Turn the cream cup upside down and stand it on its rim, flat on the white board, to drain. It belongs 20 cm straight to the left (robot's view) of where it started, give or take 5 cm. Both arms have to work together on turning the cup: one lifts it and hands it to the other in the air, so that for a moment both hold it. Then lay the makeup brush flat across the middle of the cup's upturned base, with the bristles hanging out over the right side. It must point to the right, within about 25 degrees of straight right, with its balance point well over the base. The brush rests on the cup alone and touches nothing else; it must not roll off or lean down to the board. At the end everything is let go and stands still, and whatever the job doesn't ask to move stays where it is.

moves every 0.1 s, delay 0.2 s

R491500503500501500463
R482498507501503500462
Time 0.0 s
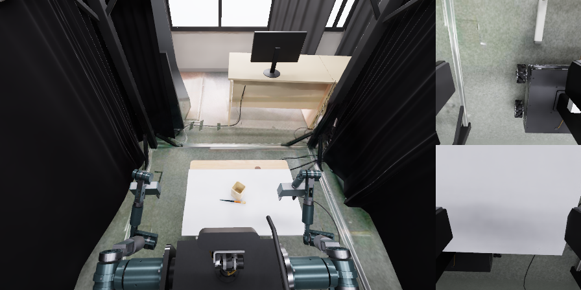C551 R608788377499600498600501504069e617770316 L400784376500600504600500505080e397770312

R465497513501508500484
R451497518500513499500
R441496520501515500500
R438495521501517500500
R437495520501517500500
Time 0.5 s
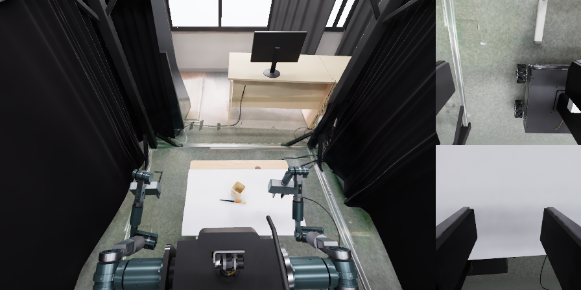C551 R586788384500600498598500482044e602767321 L400784376500600504600500505080e397770312

R436495521501516500500
R441499519500515500500
R445503517501514500500e471483509
R455507513501509500500e485488508
R467510511501504500500
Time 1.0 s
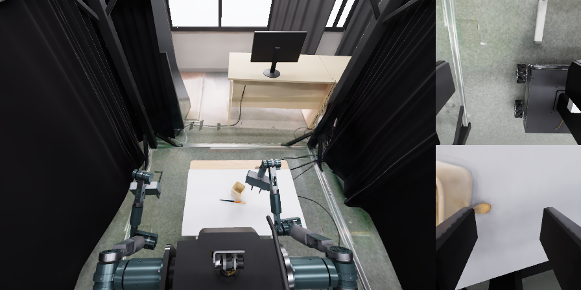C551 R555789393500600498589499455044e581760325 L400784376500600504600500505080e397770312

R479508508
R486505505
R493502503e507497506
R498499502e509498506
R502498503
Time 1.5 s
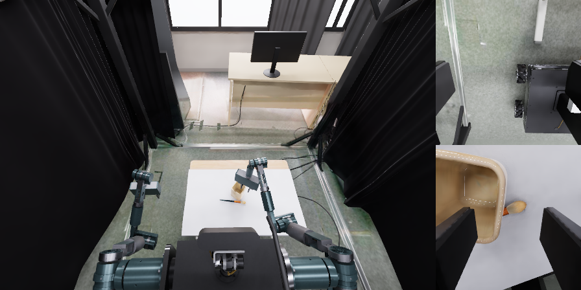C551 R544792395498600499588501453044e577757326 L400784376500600504600500505080e397770312

R500498502
R500498502
R500499502
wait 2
R499506501500504500487
R499513502500508500487
R499523501499509500495
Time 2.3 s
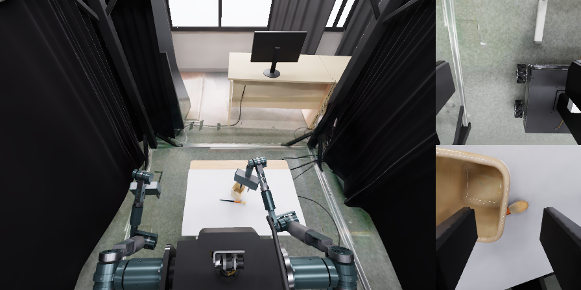C551 R546793396500600500587500450036e579758327 L400784376500600504600500505080e397770312

R498530500499509500500e510507496
R499527499500505500500e515507498
R503522500
R501516499
R500510499
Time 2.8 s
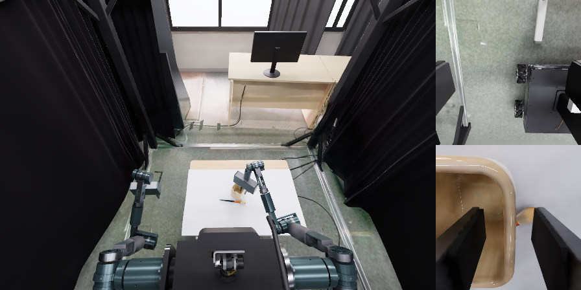C551 R545806397500600500580500440032e582760325 L400784376500600504600500505080e397770312

R500505500500500500469e508500503
R500502500500500500469e508499504
R502500500500500499491
hold
hold
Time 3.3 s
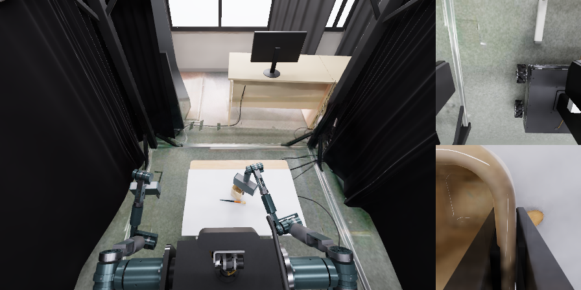C551 R545809396500600499580500440005e584761325 L400784376500600504600500505080e398769313

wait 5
R500491501500499501496 L506495502499498499500
R500482501501499503496 L512490504498497498500
R496469501505497515496 L524482509494490493500
R493459501509495526496 L533475512490483489500
R490461501511495531496e519520481 L536472514489480487500
R485464501511494533496e514519479 L536472514487478486500
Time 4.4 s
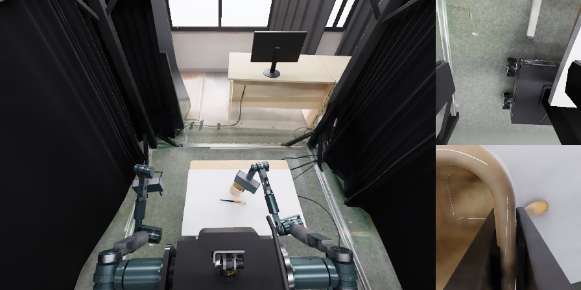C551 R542795397477597505581522445006e586764322 L409777379509599495597492521080e407763321

R482469501511494532496 L536472514487478485500
R477471501511494532496 L536471514487478485500
R472473500511494533496 L536471514487478486500e520472519
R470475500511494534496 L536471513487478486500e516475514
R470476499510494533496e491507481 L534472513487478486500
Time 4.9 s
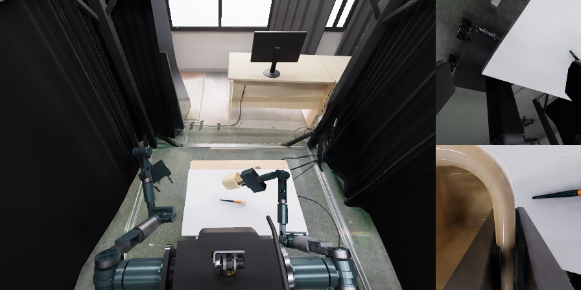C551 R530777397422561516553577465005e588772311 L429762387541589482574479564080e425748336

R470475500510494533496e493504487 L536472513487478485500
R470475500511493533496 L536472513487478485500
R469475500510493533496 L536472513487478486500e517488501
R469474500510494533496 L537474511487478486500e503508494
R469472500511494533496e488486520 L537478508487478486500
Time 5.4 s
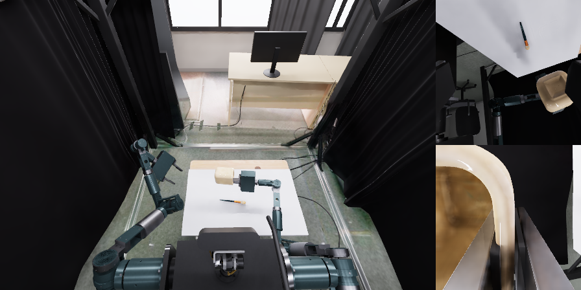C551 R513763397401498510496599486005e580772306 L448747394571569487533484593080e435739339

R471474501509494528496e495484526 L539485504488481488500
R474478500507495522496 L542489502489483489500
R481482501504497513496 L536496498494490494500e494528482
R487488501502499505496 L530501495498498499500e494519488
R495493500e506500504 L521502496
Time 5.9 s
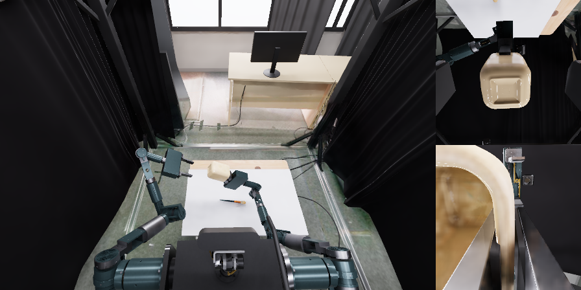C551 R498750397413452499452587498005e574764316 L471738397587550502498500600080e436748333

Re511504502 L513501497
R499502499 L506500499e493507497
Le490506499
L499502500
hold
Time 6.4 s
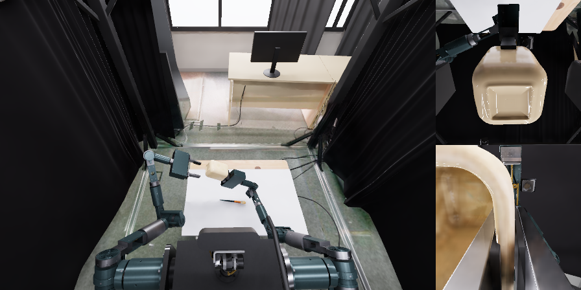C551 R498749397413450498451587498005e574763317 L476738397586550501498500600080e434751331

hold
hold
hold
L506504500
L512508500
L520513499499500499500e491512492
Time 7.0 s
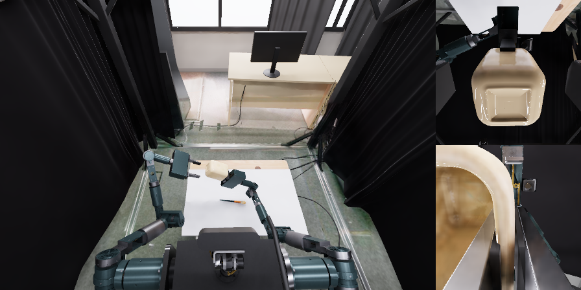C551 R498749397413450498450587499005e574763317 L477739397586550502498501600080e433753329

L527516499e488515491
L524516498
L521512498
L515503499e488505500
L510497499e479503504
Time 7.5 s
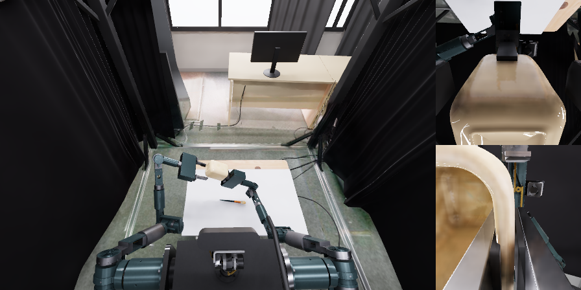C551 R498749397413450498450587499005e574763317 L488745397587550502497501600080e432757327

L505498500
L505496500
L503496500500500500460e488500504
L501499500500500500460e487501503
L499502500500500501460
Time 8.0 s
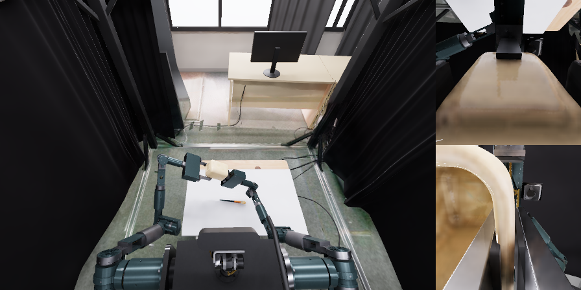C551 R498749398414450499450586499005e574763317 L492745397587550501498502600080e428758327

L500500500500500500460
L501500500499500500460
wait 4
R500500500500500500526
R500500500500500500526
R501500500500500500510
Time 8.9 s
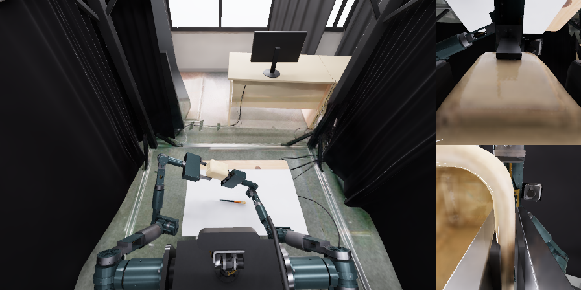C551 R498748398413450499450587499021e574763317 L492745397586551501497503600080e425758328

hold
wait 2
R507503500 L495499500
R515507500 L491498500
R525512499503499497500 L487505501501500501490e472503502
R533516498507498494500 L483513502501500503490e463505502
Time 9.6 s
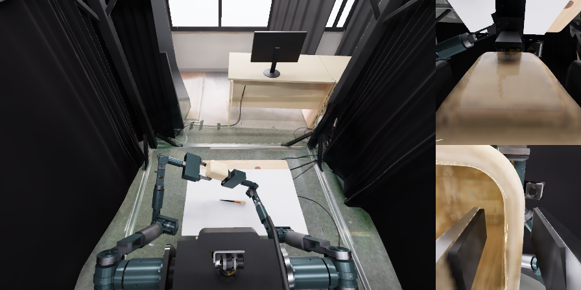C551 R500749397414450498450586499031e577763319 L491745397586550500498503600080e423758328

R531517498515497487510e539500518 L484529503500500509490
R525514496522495482510e542495522 L491535504500500511490
R522514494523495480500 L494537503500500511490
R520513494523495480500 L493538503500500512490e481500501
R519515494523495481500 L493538503500500512490e481499502
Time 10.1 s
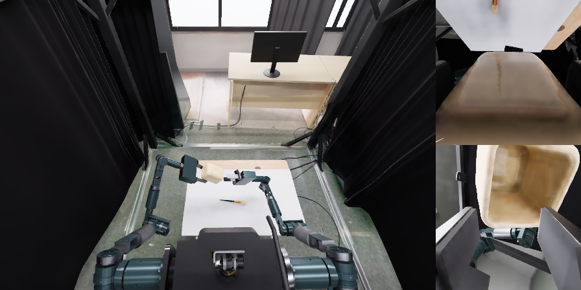C551 R516758395405481478474592528041e594762326 L484761398577564501498502600080e412759328

R518517495523495481500 L492539503500500512490
R517519495523495480500 L493539503500500512490
R515519495523495481500 L494538503500500512490
R515521495523494481500 L495536503500500512490
R514522495523494481500 L495534502500501511490
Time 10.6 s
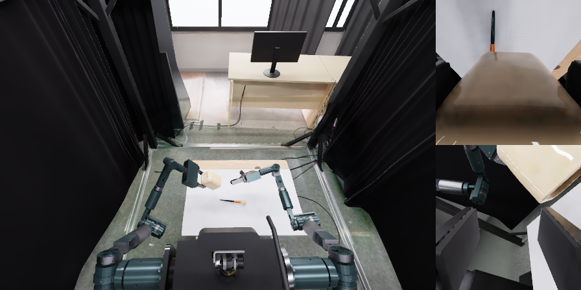C551 R524767391408523469498578563041e607760331 L480780400562579501496502600080e408759328

R513520496523495481500 L496529501500501511490
R513521496523495481500 L497525501500500512490
R513521496523494481500e513503494 L498520500500500514490
R513522496523494481500e512503493 L499516500500500516490e504487514
R511522496523495482500 L500514500500500516490e506484515
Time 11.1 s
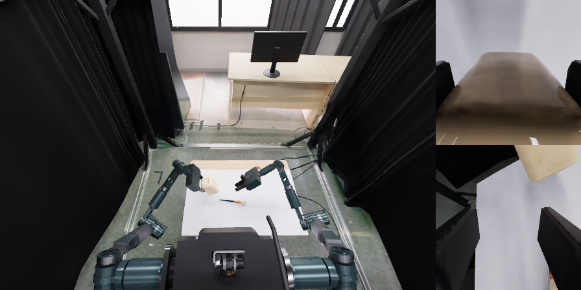C551 R532779390427566481512539591041e618759330 L477795401541591500497501600079e410757331

R512523496523495481500 L498513501500501516490
R513525494516495486500 L498513501500501516490
R514526494510497492500 L500512500501500516490
R511520496505499496500 L500513499501500514490
R507513495 L500514500500500513490e513485510
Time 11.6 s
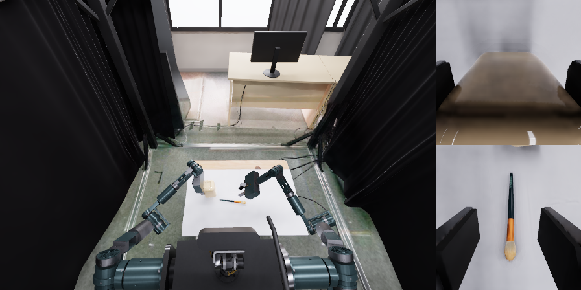C551 R538792388449586504510501599041e625761326 L477803401511599499497501600079e415750337

R503506498 L500512500500500507490e506489508
L499509501
L499509500
L499508500
L500504500
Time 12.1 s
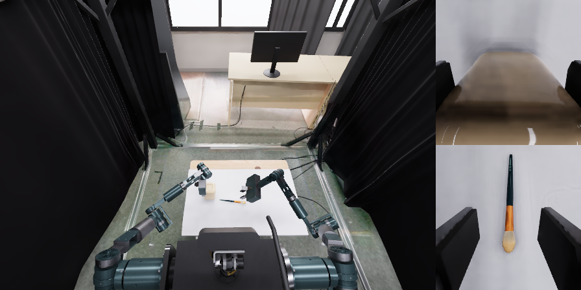C551 R540796387450587504509501600041e628762323 L477809400500600499497501600079e419747340

hold
hold
hold
R497505501 L499500500500500501514
R494511502
R488521503 L491500500
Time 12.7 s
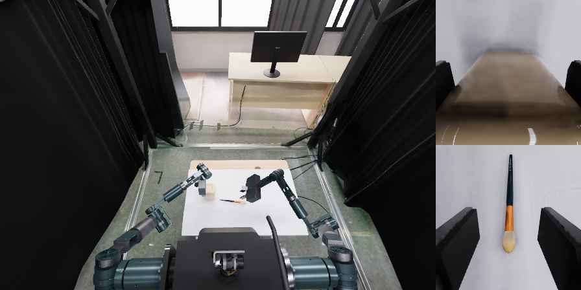C551 R540797388450587505509500600041e627763322 L477809401500600500497500600081e417747339

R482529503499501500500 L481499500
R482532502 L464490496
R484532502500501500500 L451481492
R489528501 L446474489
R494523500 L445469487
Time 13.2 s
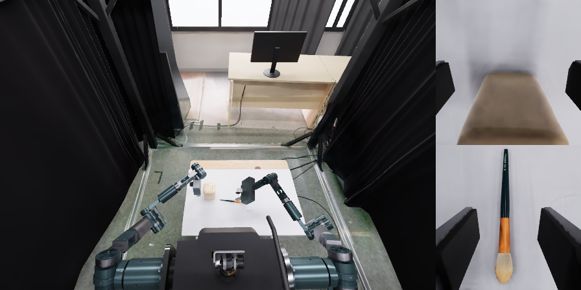C551 R532812390450587506511500599041e622766321 L460803398500600500497500600081e406749337

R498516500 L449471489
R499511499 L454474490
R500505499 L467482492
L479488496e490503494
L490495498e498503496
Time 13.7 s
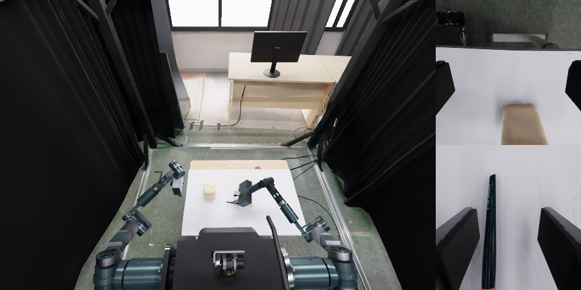C551 R531819389450587505511501599041e619767319 L437789392499600500497500600081e389751333

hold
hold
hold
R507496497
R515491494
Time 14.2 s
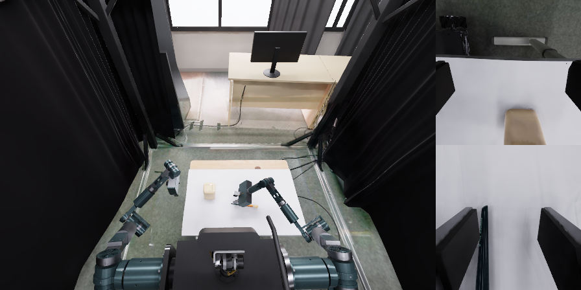C551 R531819389450586505511500599041e622767318 L436789392500600500497500600081e388751332

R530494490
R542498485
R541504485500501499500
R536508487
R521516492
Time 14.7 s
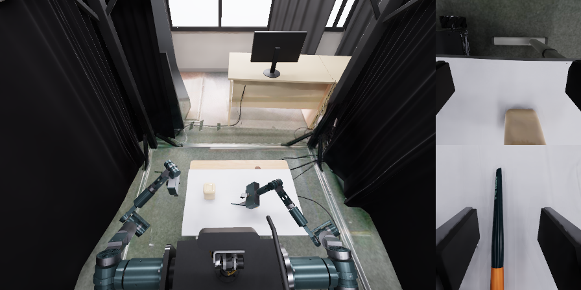C551 R548817383450587505512501599041e632768312 L436789392500600500497500600081e388751332

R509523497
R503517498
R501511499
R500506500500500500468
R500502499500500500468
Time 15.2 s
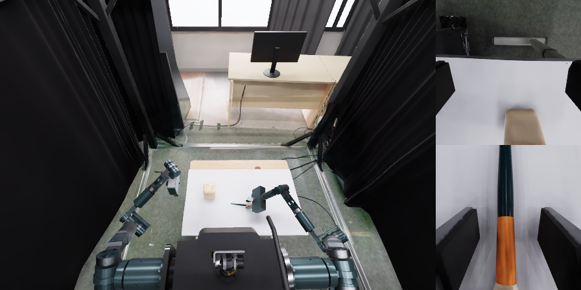C551 R552824382451587506512500599041e637768308 L436789392500600500497500600081e388751332

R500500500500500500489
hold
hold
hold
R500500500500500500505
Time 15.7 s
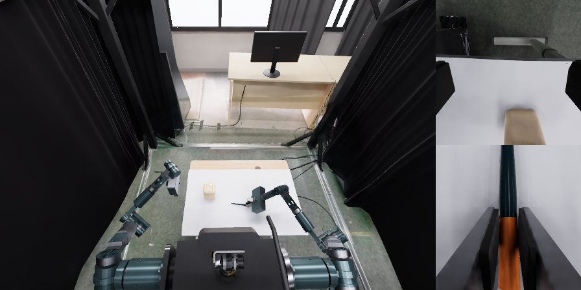C551 R552825382451587506512500599012e637768308 L436789392500600500497500600081e388751332

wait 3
R499492500
R499484500
R492469503
R485458506500499500500
R479451510501497500500
R473447512501496500500
R465452514500496500500
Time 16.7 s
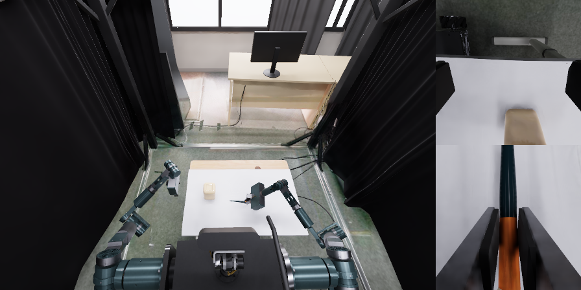C551 R545805384451587504509501600012e631764318 L436789392500600500497500600080e388751332

R459457517501496500500
R452469519501496501500
R446479520500496501500e449485526
R444489519500496500500e446484522
R443495519500496501500
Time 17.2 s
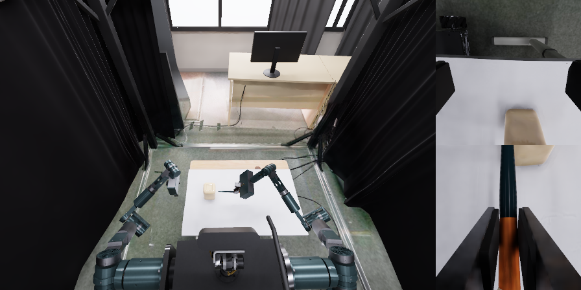C551 R524790392451587501503501600012e614757332 L436789392500600500497500600080e388751332

R451499516500496501500
R457501513
R467505510
R475508508
R483508505
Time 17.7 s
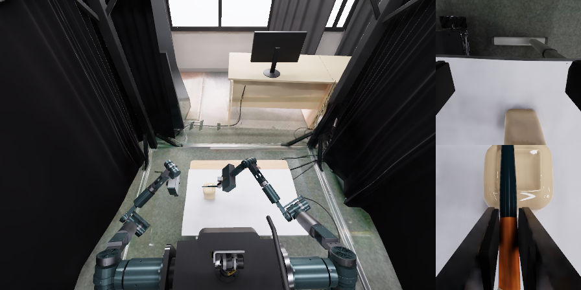C551 R498791400450587498498501600012e592748339 L436789392500600500497500600080e388751332

R489506502
R495503502
hold
hold
hold
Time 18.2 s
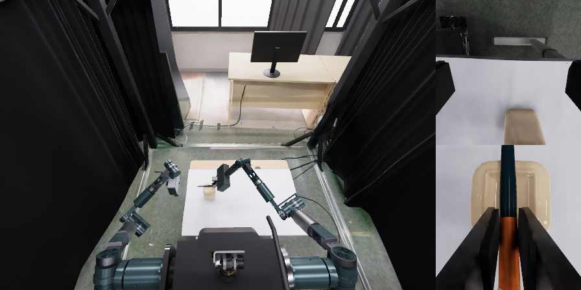C551 R494793401450587498498501600012e585745340 L436789392500600500497500600080e388751332

R491501501500499500500
R482503502
R482507501
R485510501
R492510501
R497508500
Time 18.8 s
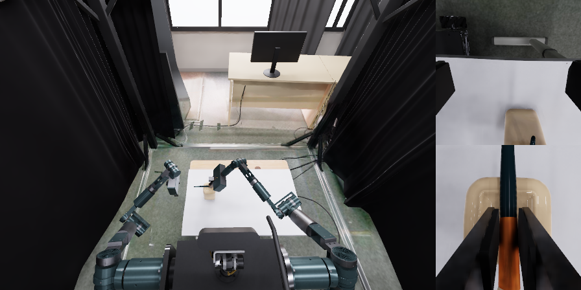C551 R487796402450587498497501600012e581743340 L436789392500600500497500600080e388751332

R499504500e504498503
Re504497503
R502501500
hold
R501502500
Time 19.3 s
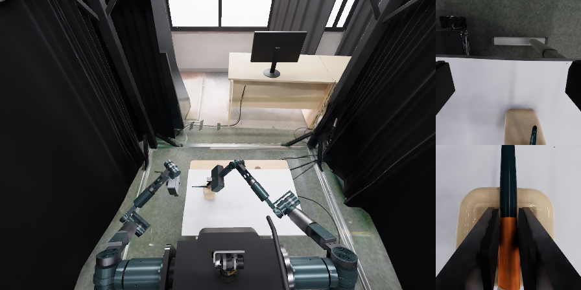C551 R485797402449586498497500600012e580741341 L436789392500600500497500600080e388751332

R500503500
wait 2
R500500500
R500499500
R501498500
hold
R500500500500500500515
R500500500500500500515
hold
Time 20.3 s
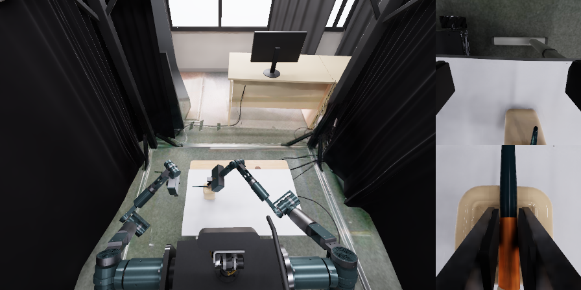C551 R486797402450586498497501600022e580741341 L436789392500600500497500600080e388751332

hold
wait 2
R500492500
R500483500
R507473498500500500534
R513465497500500500534
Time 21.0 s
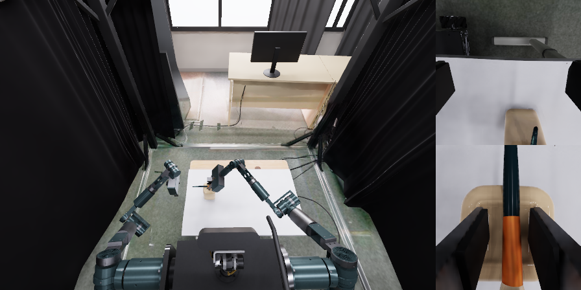C551 R487793402450587497497501600038e583742341 L436789392500600500497500600080e388751332

R527471494501500500511
R539479489
R542487489
R539490490
R528493493
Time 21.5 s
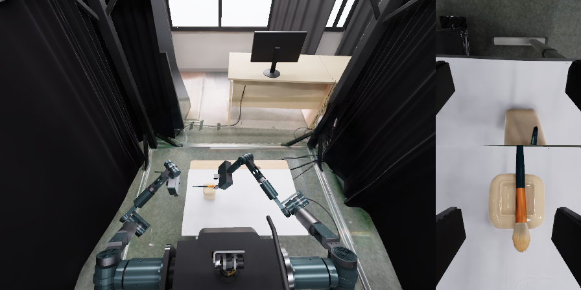C551 R501780398450587498496500600061e593745342 L436789392500600500497500600080e388751332

R518496496
R508498498
hold
hold
hold
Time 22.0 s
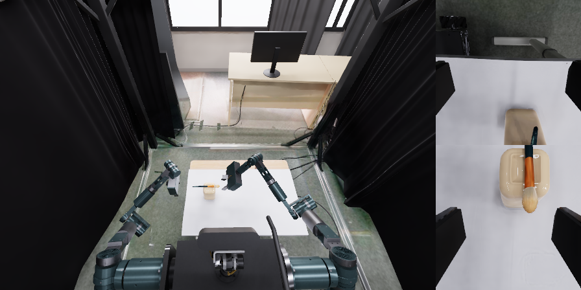C551 R510778396450587498497500600061e602748341 L436789392500600500497500600080e388751332

hold
hold
hold
hold
hold
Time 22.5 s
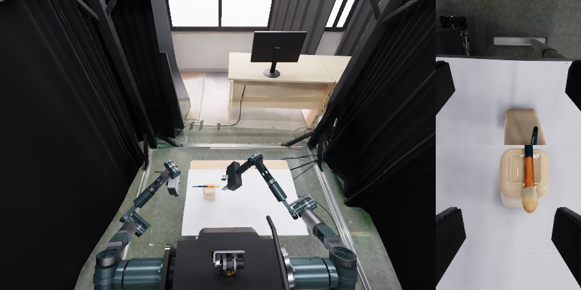C551 R510778396450587498497500600061e602748341 L436789392500600500497500600080e388751332

hold
hold
hold
hold
hold
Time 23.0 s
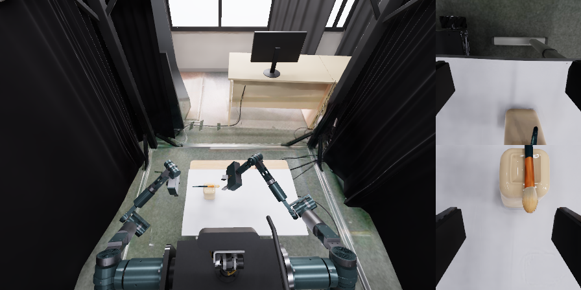C551 R510778396450587498497500600061e602748341 L436789392500600500497500600080e388751332

done
